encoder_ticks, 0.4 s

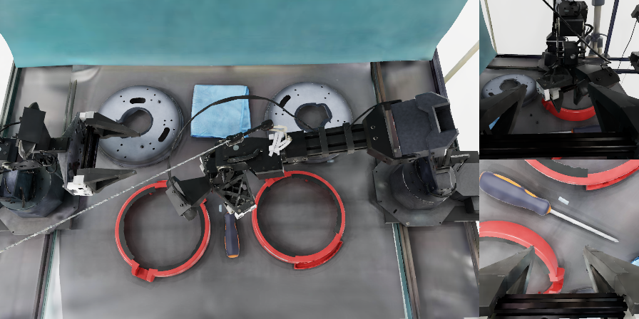R joints 3 25 -13 2 79 -28, -35 -1 123, -3 -1 -100, 86 51 -3, 51. L joints -1 -55 68 -3 -14 -1, -3 173 295, -1 -100 1, -100 1 6, 69. Camera -263 -14 958, 34 -2 -94, -2 -100 1
2084,2330,1899,2075,2943,1726,51,2032,1422,2825,2018,1889,2042,69

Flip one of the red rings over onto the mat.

2186,2582,1505,2099,3140,1450,52,2032,1422,2825,2018,1889,2042,69
